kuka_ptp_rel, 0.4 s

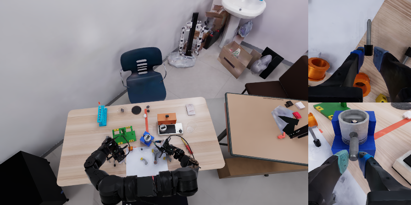R joints 22 22 -65 31 19 21 48, 302 -55 50, 57 78 -26, 81 -59 0, 13. L joints -44 -40 79 54 74 -36 -67, 213 190 38, -35 -25 -90, -50 86 -4, 12. Camera -42 -37 1251, 50 -3 -87, -11 -99 -2

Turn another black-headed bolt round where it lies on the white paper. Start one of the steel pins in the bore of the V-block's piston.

R: GRIP(0.0)
L: PTP_REL {A1 0.07, A2 4.26, A3 1.71, A4 -6.44, A5 1.36, A6 2.49, A7 -0.04}
L: GRIP(0.0)
